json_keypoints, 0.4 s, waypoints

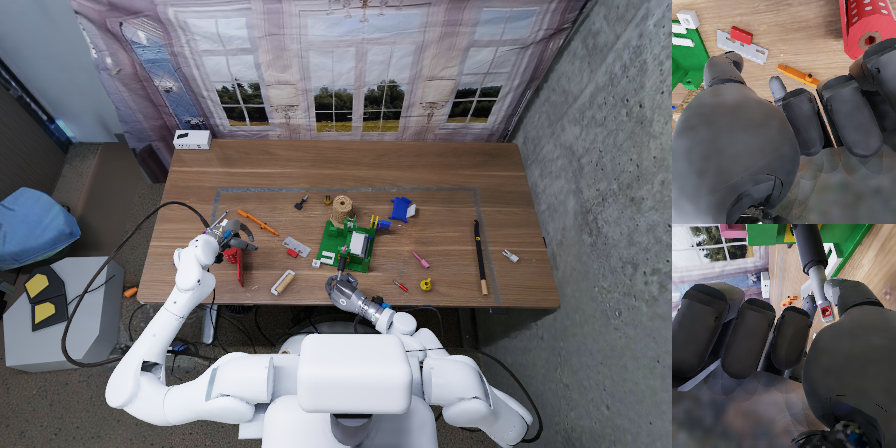R 380 15 69, 89 5 -45, -20 -84 -50, 11, tips -59 -151 230, -58 -168 230, -26 -135 139, -12 -144 129, 5 -151 122. L 449 292 181, -17 -40 -90, 82 45 -36, 32, tips -69 148 218, -70 190 219, -32 147 125, -13 153 117, 9 153 118. Camera -107 31 1335, 48 0 -88, 1 -100 1
{"right": {"points": [272.6, 9.1, 122.9, 382.7, 28.7, 76.6, 376.4, 2.2, 61.1], "thumb": [-59.0, -150.6, 229.6], "index": [-58.2, -168.3, 229.8], "middle": [-26.0, -134.9, 138.8], "ring": [-11.8, -143.6, 128.7], "little": [5.4, -150.9, 122.4]}, "left": {"points": [469.4, 340.4, 289.0, 469.9, 303.6, 171.9, 427.5, 280.2, 190.6], "thumb": [-69.2, 147.9, 218.4], "index": [-69.6, 189.7, 218.6], "middle": [-31.6, 146.9, 124.8], "ring": [-13.0, 153.3, 116.9], "little": [8.7, 152.7, 118.4]}}

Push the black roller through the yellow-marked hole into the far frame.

{"right": {"points": [284.7, 7.1, 123.7, 393.6, 21.9, 74.6, 389.6, 5.0, 64.7], "thumb": [-59.0, -150.5, 229.7], "index": [-58.2, -168.2, 229.8]}, "left": {"points": [469.4, 340.6, 289.0, 469.7, 303.6, 172.0, 427.8, 280.4, 190.4], "index": [-69.6, 189.8, 218.6]}}
